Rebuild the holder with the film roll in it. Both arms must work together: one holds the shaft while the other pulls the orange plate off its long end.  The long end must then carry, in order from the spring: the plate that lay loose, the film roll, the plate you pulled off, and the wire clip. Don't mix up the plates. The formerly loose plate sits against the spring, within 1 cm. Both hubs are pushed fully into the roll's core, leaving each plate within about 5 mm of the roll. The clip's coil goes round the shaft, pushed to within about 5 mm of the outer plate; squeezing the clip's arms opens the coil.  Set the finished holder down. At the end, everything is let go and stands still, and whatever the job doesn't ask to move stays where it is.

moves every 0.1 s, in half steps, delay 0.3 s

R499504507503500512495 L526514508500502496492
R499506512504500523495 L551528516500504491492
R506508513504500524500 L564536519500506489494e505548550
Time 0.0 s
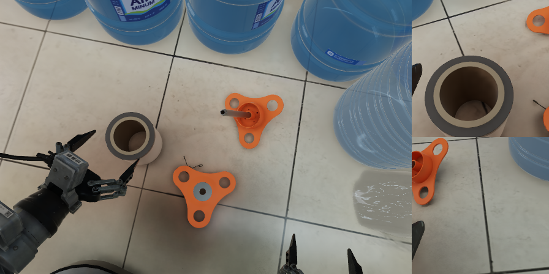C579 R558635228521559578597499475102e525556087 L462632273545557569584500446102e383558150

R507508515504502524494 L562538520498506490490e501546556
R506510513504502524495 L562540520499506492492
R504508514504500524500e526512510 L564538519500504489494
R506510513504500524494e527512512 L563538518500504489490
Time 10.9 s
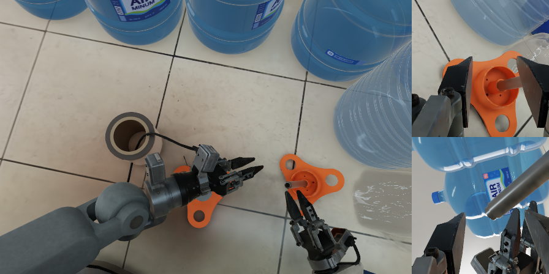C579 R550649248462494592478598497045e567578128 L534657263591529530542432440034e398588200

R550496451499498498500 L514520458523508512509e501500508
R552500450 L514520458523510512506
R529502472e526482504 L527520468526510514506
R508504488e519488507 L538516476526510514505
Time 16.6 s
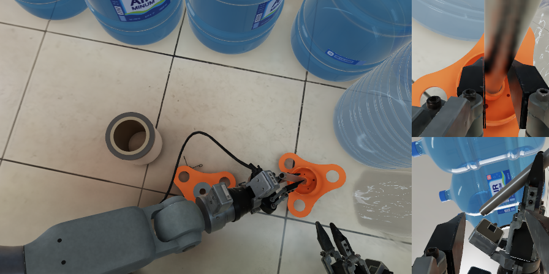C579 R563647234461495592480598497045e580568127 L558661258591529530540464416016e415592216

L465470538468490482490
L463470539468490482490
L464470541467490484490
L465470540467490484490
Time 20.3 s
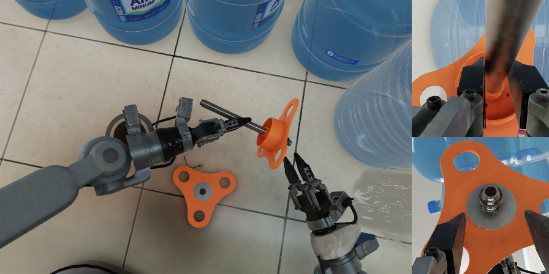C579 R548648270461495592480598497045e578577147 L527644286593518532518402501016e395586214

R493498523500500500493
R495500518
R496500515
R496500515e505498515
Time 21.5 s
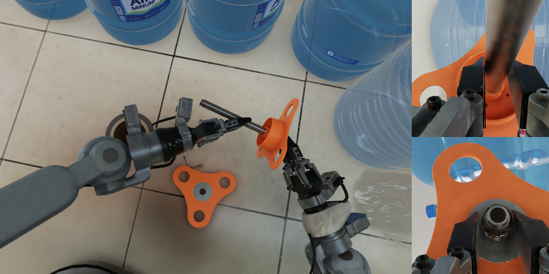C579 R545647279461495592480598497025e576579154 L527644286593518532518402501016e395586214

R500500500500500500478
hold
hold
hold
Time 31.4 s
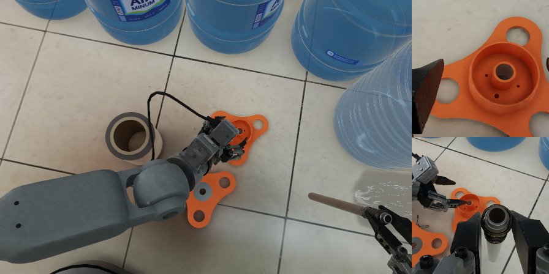C579 R564602243470562573594504535022e605498120 L522671289553567552571500429073e403586228

L459436488500500500491
L475452489
L464470483496502502493
L443478482492502506494
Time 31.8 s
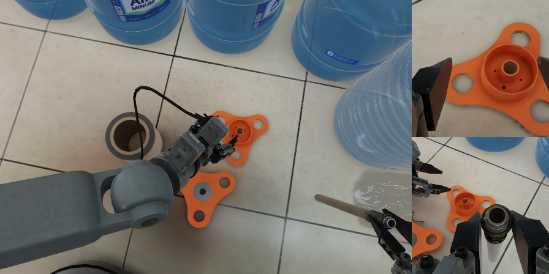C579 R564600242472563573593500536022e604496119 L516661288552567552571500429062e394582228

L430476481493502508500
L458478486
L455492483495502504500
L440502479491502509500
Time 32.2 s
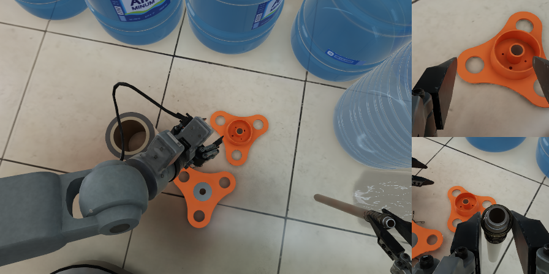C579 R563600242472563573593500536022e604496119 L507655285551571549570499428055e385577228

L426504481490502511500
L453498484494502507500e467464515
L451502485494504507500e466460518
L442504478493504508500
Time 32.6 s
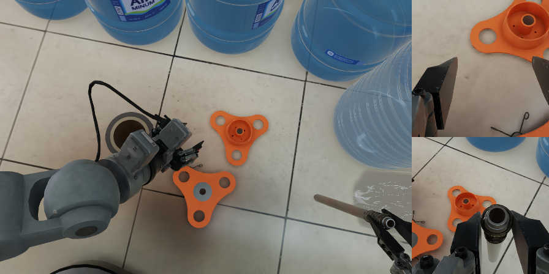C579 R563600242472563573593500536022e604496119 L496654281548575545569499427055e376570228

L430504481492502510500
L452502480493502508500
L461500487495502504495
L463502486495502504495e479464516
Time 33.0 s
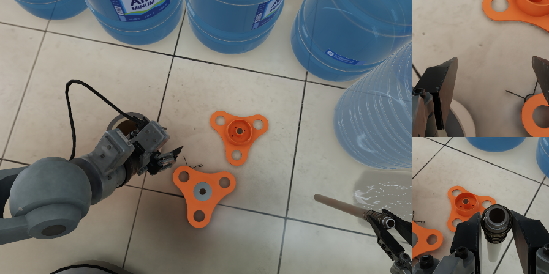C579 R563600242472563573593500536022e604496119 L486654279545579541568500426055e370563230

L462504489494502507500e482464519
L473500493495502504500
L480498494
L481500493499502503500
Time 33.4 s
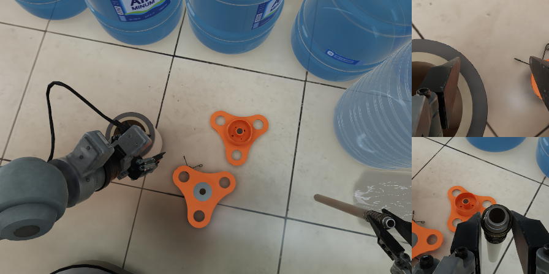C579 R563600242472563573593500536022e604496119 L475656275541584536567499425051e364555231

L484502490
L485502491496502502500
L483502492e494482511
L482500495497500503500
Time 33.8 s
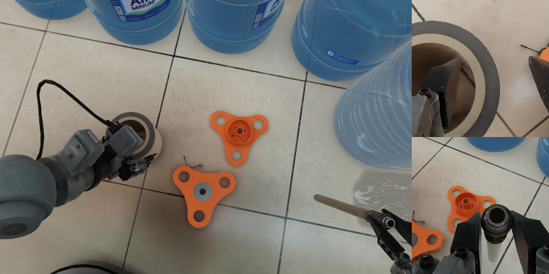C579 R563600242472563573593500536022e604496119 L471655274540585534566499425050e362551233

L489500496
hold
hold
hold
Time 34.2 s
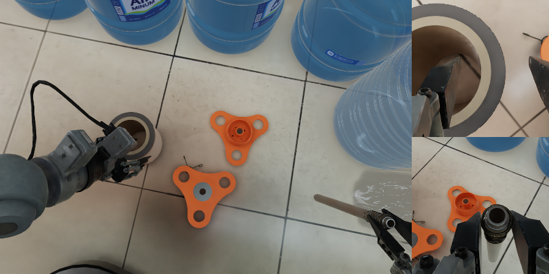C579 R563600242472563573593500536022e604496119 L468656273539586532565499424050e361548234

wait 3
L505512506
L508526512
L504522509
L498520505
L501520502
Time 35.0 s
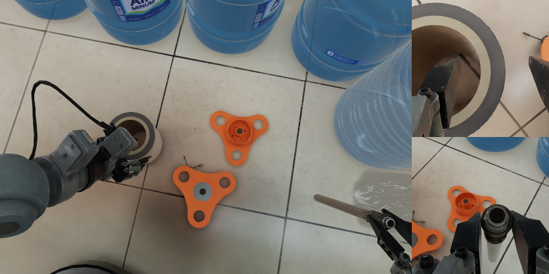C579 R563600242472563573593500536022e604496119 L469657273539586532565499424050e362549234

L500524500
L500516500
L500512500e505500511
L501512502e505500511
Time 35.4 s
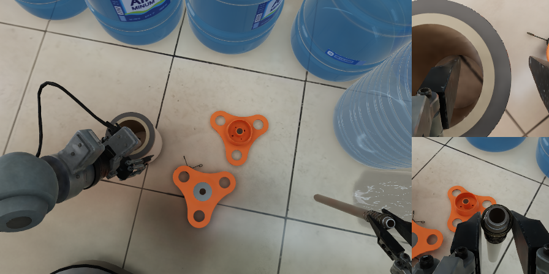C579 R563600242472563573593500536022e604496119 L469661274539586532565499424050e363552234

L498516501
L498518501
L502514499
L501508502500500500460
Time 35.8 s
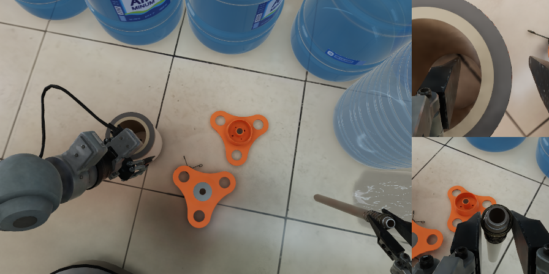C579 R563600242472563573593500536022e604496119 L469664274539586532565499424050e364552235

L501504502500500500460
L501502502500500500460
L500500500500500500479
L500500500500500500479
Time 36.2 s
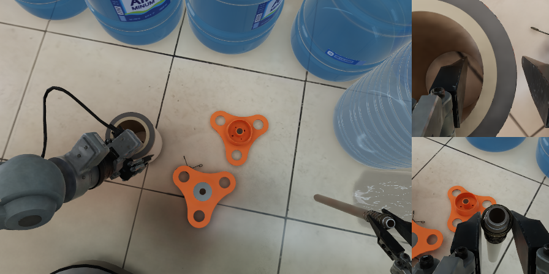C579 R563600242472563573593500536022e604496119 L469666274539586532566499424040e365553235

L500500500500500500479
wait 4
L504480500
L511460500
L542426510
L572404518
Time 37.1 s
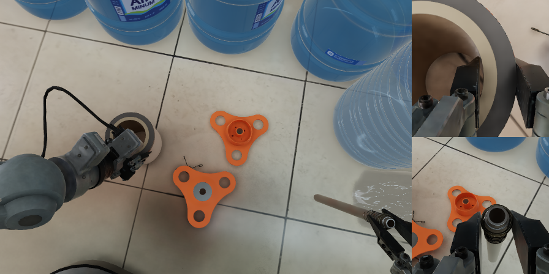C579 R563600242472563573593500536022e604496119 L469666274538587532566499424022e365553235

L591420522504502494490
L591448520504502494490e544534530
L581470518e550534537
L549480517
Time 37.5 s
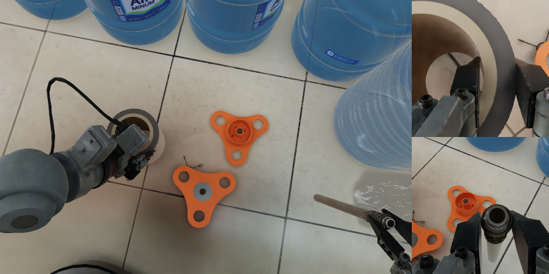C579 R563600242472563573593500536022e604496119 L475655274537588531566499424022e366554237

L552486514
L561492514
L584488515e566526545
L554488517e545500550
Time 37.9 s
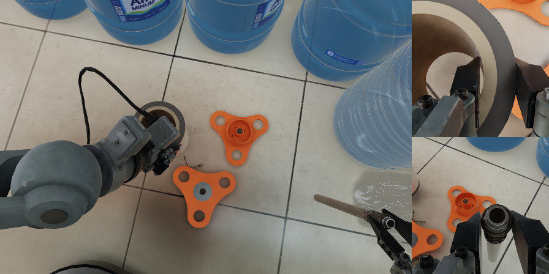C579 R563600242472563573593500536022e604496119 L488650276538587531565499424022e375560242

L549490522
L564492519
L583488513e571516540
L552488514e547494545
